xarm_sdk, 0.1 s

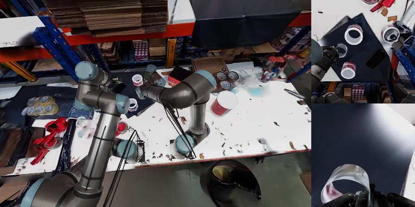R 475 65 801, -20 27 -94, -82 -58 1, 6. L 372 236 1171, 49 -1 -87, 3 100 1, 87. Camera -146 -6 1815, 47 -2 -88, -9 -100 -2
right.set_servo_cartesian([475.1, 65.1, 800.8, 179.5, 20.0, -54.9])
right.set_gripper_position(55)
left.set_servo_cartesian([371.9, 235.7, 1171.5, 179.7, 29.2, 178.4])
left.set_gripper_position(849)

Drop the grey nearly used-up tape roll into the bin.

right.set_servo_cartesian([455.5, 41.2, 859.6, 180.3, 21.2, -57.4])
right.set_gripper_position(0)
left.set_gripper_position(850)
